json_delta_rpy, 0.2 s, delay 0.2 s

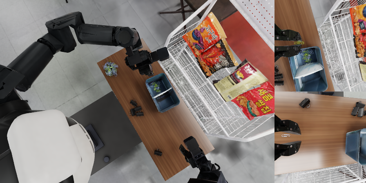R 446 -323 86, 7 28 -96, 99 -10 5, 21. L 520 114 150, 31 -12 -94, -36 -93 0, 8. Camera 303 -63 1002, 10 15 -98, 83 -56 0

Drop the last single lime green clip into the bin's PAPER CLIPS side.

{"right": {"position": {"x": -3.6, "y": -20.0, "z": -8.8}, "rotation": {"roll": 1.9, "pitch": 0.8, "yaw": 0.7}}, "left": {"position": {"x": -0.3, "y": -17.7, "z": -21.8}, "rotation": {"roll": 0.1, "pitch": -0.3, "yaw": -0.3}, "grip": 0.00}}
